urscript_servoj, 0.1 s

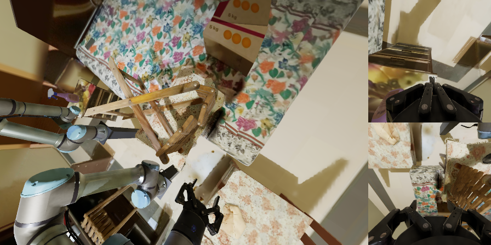R joints 23 -114 104 -92 -64 -62, 372 -584 1004, 47 2 -88, 2 100 3, 87. L joints 162 -66 150 -196 -75 -35, -72 793 563, -15 42 -90, -94 -35 -1, 0. Camera 555 -513 1458, -6 28 -96, 54 -80 -27
servoj([0.4019, -1.9856, 1.8208, -1.6099, -1.1174, -1.0772]) # right
rq_move(1) # right
servoj([2.8265, -1.1479, 2.6175, -3.4220, -1.3029, -0.6118]) # left
rq_move(255) # left

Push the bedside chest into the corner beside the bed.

servoj([2.8366, -1.0677, 2.6079, -3.4946, -1.3066, -0.6019]) # left
